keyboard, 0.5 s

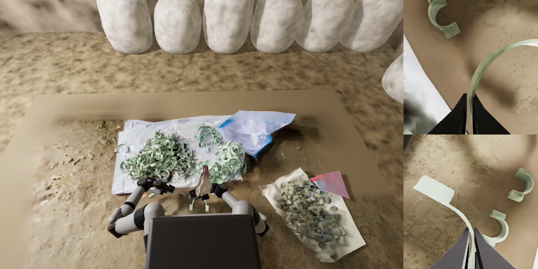R -20 1384 442, -53 82 -24, -43 -1 90, 5. L -222 1393 491, 31 94 -13, -40 1 -92, 5. Camera 1455, 1 82 57, 100 -1 0

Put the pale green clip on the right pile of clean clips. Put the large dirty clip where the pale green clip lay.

R> d85 r39 w86 e36 j1 x5 L> d64 r14 s6 q27 x5
